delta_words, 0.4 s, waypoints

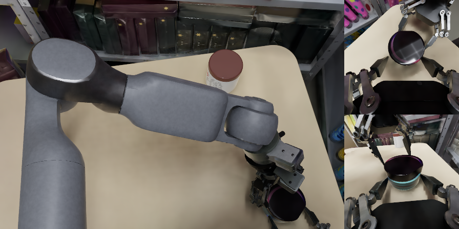R 285 905 95, -31 37 88, 94 -1 34, 88. L 260 878 136, 38 87 -31, -62 -1 -79, 88. Camera 928, 0 93 37, 100 0 0

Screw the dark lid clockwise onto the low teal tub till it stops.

R tipaway 0 close 10 L left 8 down 1 near 10 ccw 17 open 1
